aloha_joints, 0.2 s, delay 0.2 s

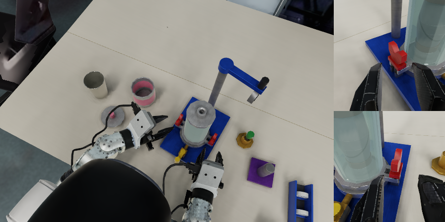R joints -2 -18 31 -31 18 24 -27, 285 -56 65, 94 24 -25, 24 -97 -1, 34. L joints -2 17 -4 -31 -7 30 -21, 297 86 65, 83 -49 -26, -51 -86 0, 31. Camera 92 -37 697, 34 21 -92, 52 -85 0
[-0.034, 0.296, -0.062, -0.537, -0.123, 0.523, -0.373, 0.37, -0.035, -0.319, 0.543, -0.549, 0.317, 0.422, -0.463, 0.40]

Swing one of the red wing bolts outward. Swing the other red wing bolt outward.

[-0.159, 0.247, -0.117, -0.399, -0.083, 0.510, -0.336, 0.36, -0.162, -0.278, 0.503, -0.387, 0.341, 0.397, -0.413, 0.40]
